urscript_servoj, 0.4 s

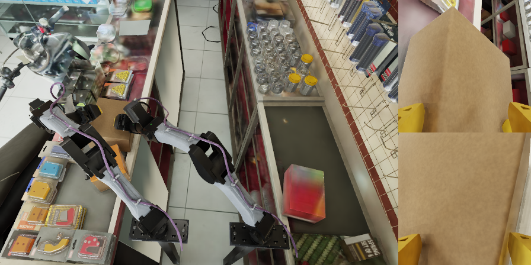R joints 54 141 117 -13 0 49, 391 359 101, 48 65 -59, 26 -75 -61, 68. L joints 53 133 119 -66 54 25, 395 485 142, 71 -40 -58, 9 -76 64, 66. Camera -178 43 926, 55 1 -83, 5 -100 2
servoj([0.9437, 2.4550, 2.0501, -0.2272, 0.0026, 0.8600]) # right
rq_move(68) # right
servoj([0.9313, 2.3127, 2.0731, -1.1537, 0.9489, 0.4448]) # left
rq_move(73) # left

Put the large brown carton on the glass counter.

servoj([0.9418, 2.4596, 1.9687, -0.0269, 0.0355, 0.8690]) # right
rq_move(71) # right
servoj([0.9307, 2.3828, 1.9885, -1.0553, 0.9856, 0.4438]) # left
rq_move(32) # left
